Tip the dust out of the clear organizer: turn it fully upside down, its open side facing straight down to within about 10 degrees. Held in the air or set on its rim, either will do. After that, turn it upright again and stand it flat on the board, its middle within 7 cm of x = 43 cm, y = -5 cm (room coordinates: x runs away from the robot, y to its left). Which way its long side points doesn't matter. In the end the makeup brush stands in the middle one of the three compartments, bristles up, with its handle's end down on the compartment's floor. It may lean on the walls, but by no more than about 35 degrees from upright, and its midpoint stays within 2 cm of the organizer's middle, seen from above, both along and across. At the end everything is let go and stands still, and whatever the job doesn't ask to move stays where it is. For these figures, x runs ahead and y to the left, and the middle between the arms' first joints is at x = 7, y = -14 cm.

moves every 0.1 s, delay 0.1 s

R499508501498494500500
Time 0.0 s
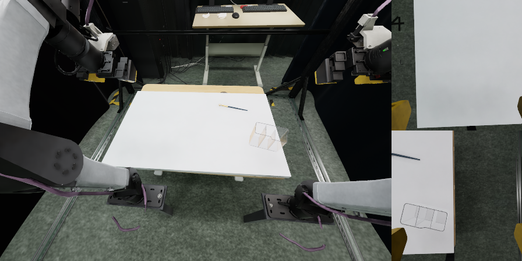C553 R594559334505587548600498493094 L432561349505588547600499491094

R497516502496488499500
R493533504493476500500
R491545505491466501500
R488553504492457503500
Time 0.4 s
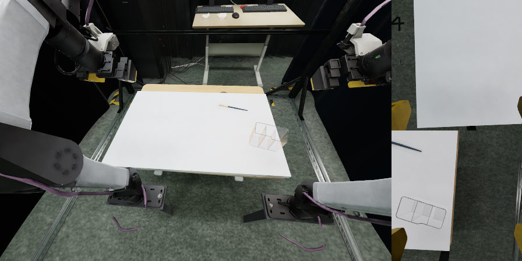C553 R594565334501590544600497505094 L432561349505588547600499491094

R484554503495451505500
R480552499500448507500
R478549496504447510500
R476546493509448512500
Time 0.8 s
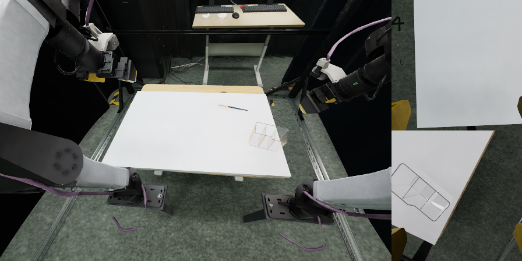C553 R591584334480593530589504545094 L432561349505588547600499491094

R474544491513449515500
R472539489517453516500
R471534487519456518500
R475522490518465516500
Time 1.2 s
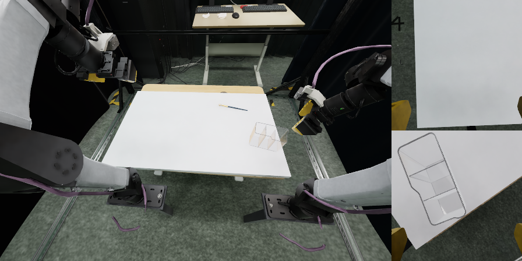C553 R585600330458588522559508580094 L432561349505588547600499491094

R479513492517473514500
R484503496512483510500
R487498497508490508500
R490496498503495507500
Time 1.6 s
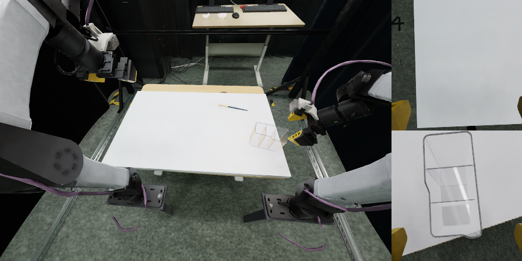C553 R582606328445581521536500593094 L432561349505588547600499491094

R491496496501498507500
R491497495499499507500
R491497494498499507500
R492498494497500506500
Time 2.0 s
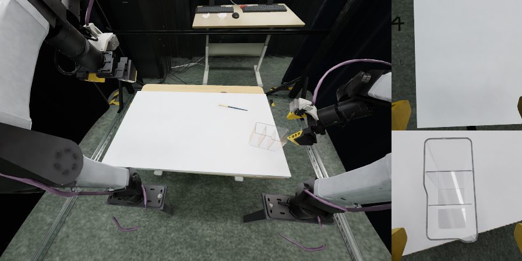C553 R581605329444579523533496594094 L432561349505588547600499491094

R494499494497500505500
R496499495497501503500
R498499496
R499500498
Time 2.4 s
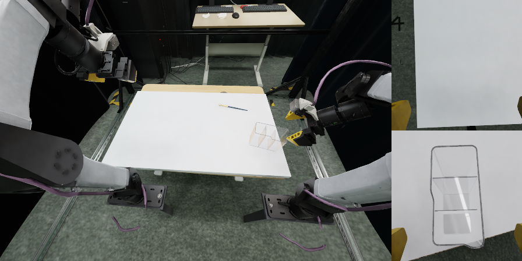C553 R579605328440577522533499595094 L432561349505588547600499491094

hold
hold
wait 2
R498511501
R495521502
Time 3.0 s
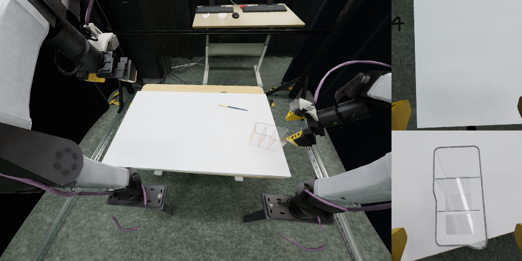C553 R579605327440577521533500594094 L432561349505588547600499491094

R494529504
R495529508
R496526511504500498500
R498521512505500498500
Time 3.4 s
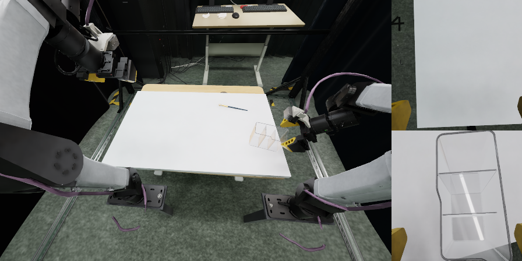C553 R576613325439577519534504594094 L432561349505588547600499491094

R499517512505500498500
R499513512504500499500
R498511510504500499500
R498510509504500499500
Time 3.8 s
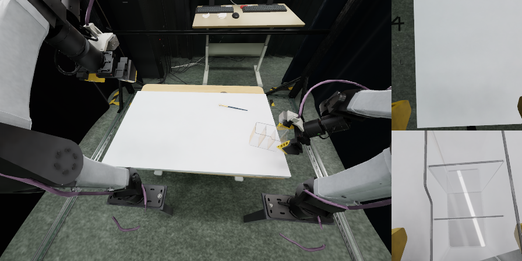C553 R576619326439577520534503594094 L432561349505588547600499491094

R498510508503499499500
R498509508503499499500
R498509508503499499500
R498506507503499499493
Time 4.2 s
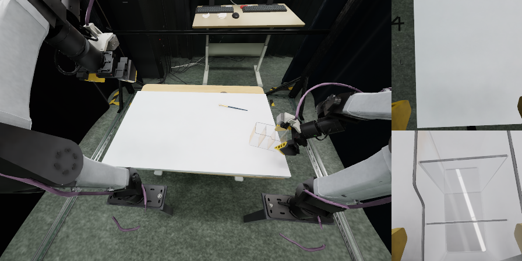C553 R575622327439577520535503594094 L432561349505588547600499491094

R499503506503500499493
R499501506503500499486
R499501505503499500486
R500500506503499499486
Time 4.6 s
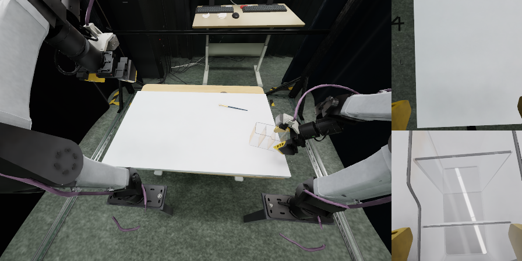C553 R575623327440577520535503594081 L432561349505588547600499491094

R500499506503499499486
R500499505502499499486
R500499504502499500486
R500499502501500500486
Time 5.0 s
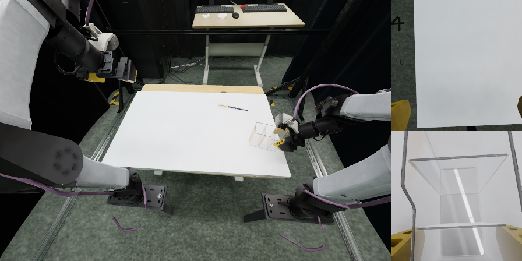C553 R575623328440577521534501594062 L432561349505588547600499491094

R500499502501500500486
R500499502501500500493
R500499502501500500493
R500499502501500500493
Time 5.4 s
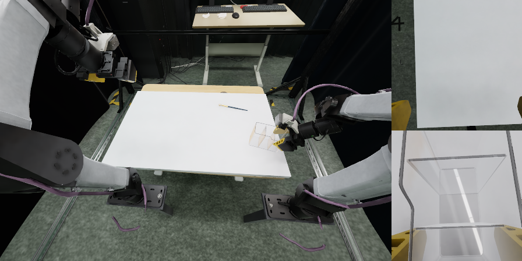C553 R575623328440577521534501594059 L432561349505588547600499491094

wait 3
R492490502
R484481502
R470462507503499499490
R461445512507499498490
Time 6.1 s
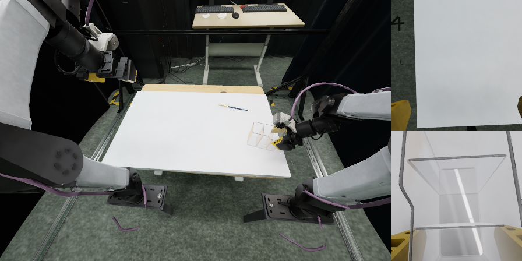C553 R571621329440577521532500595059 L432561349505588547600499491094

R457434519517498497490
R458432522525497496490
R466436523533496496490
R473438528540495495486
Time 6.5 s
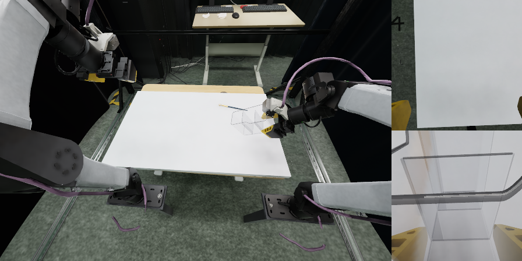C553 R555602333439573530523480595054 L432561349505588547600499491094

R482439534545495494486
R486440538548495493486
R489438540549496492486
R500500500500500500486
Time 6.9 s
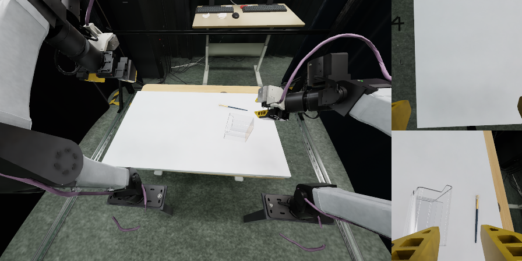C553 R546583340436557551512442581033 L432561349505588547600499491094

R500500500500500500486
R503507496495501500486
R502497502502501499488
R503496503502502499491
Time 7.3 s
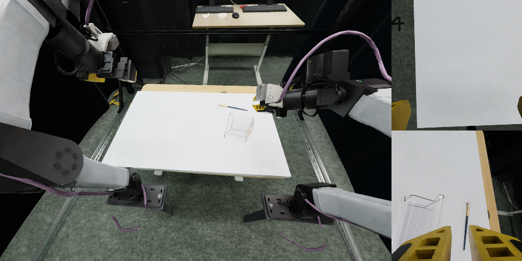C553 R544582340434555551510439579012 L432561349505588547600499491094

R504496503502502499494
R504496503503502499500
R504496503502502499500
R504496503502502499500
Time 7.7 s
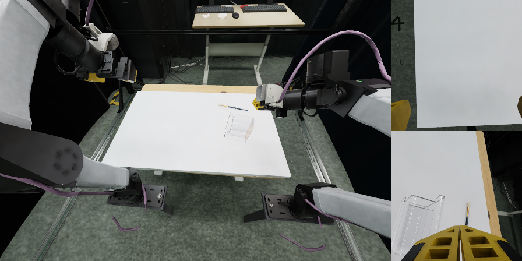C553 R544582340434555551510439579000 L432561349505588547600499491094

R503496503502502499500
R503496503502502499500
R502497503502502499500
R502497503
R502498502
R501498502
R500498501
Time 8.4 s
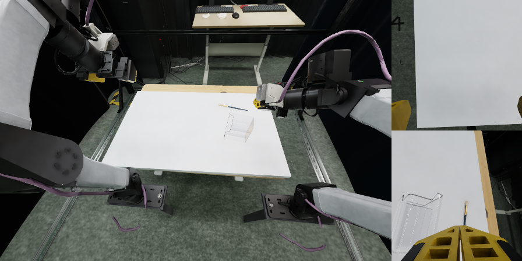C553 R545582341435555552510438578000 L432561349505588547600499491094

R500499501
hold
hold
hold
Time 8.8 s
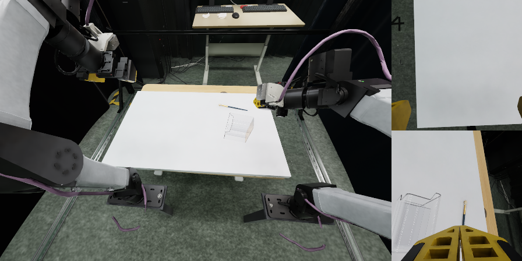C553 R545581341435555553511438578000 L432561349505588547600499491094

R509499509497504499509 L508504507500505499500
R518499518493509498509 L515508514501510498500
R538501534486519496517 L532516526502520496500
R553509542478526495511 L547523534503529494500
R568517543472531494515 L561527538505536491500
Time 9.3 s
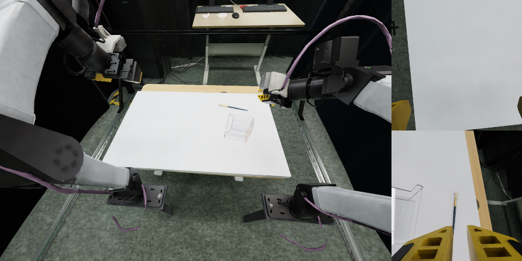C553 R551577349443558558518440578015 L437564353511589545598498481094

R575522538469533493510 L568528539507539490500
R578527526468533494514 L573527533509541489500
R577530517468532495510 L576525529510541488500
R562531504472526496515 L579525520511541486500
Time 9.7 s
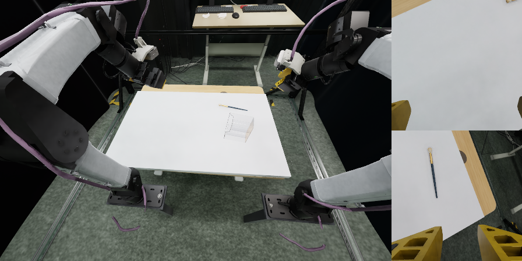C553 R575578366467573559543456579033 L457576363533586537584491447094

R547528497476520497510 L580525515511541485500
R524524489482511499505 L580526505511542484500
R511518489487506500500 L580525500512542483500
R503515489491503501500 L579525490512541482500
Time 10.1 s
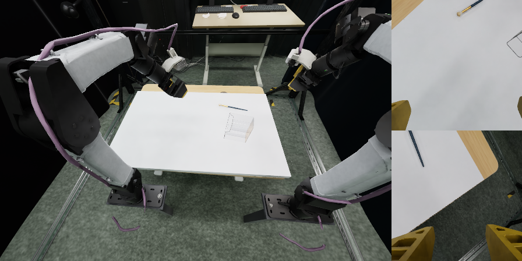C553 R590583369481584551557467575044 L480587366556579524555486418094

R501513492493501501500 L579525483512541481500
R501512494494501501500 L576524474511541479500
R501512494494500501500 L573524469511540478500
R501511495495500501500 L565522464510538478500
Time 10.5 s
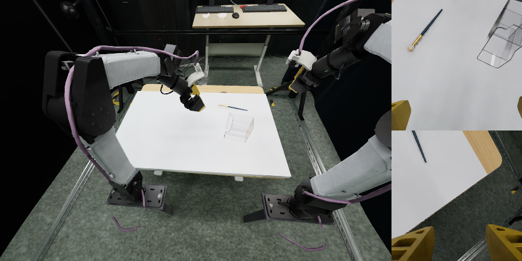C553 R590584368481585549558469575044 L503599360572569503516488402094

R501509497496500501500 L560519460510536477500
R500505498 L546511466508529480500
R500502499 L534506472506522482500
L519499483504514487500
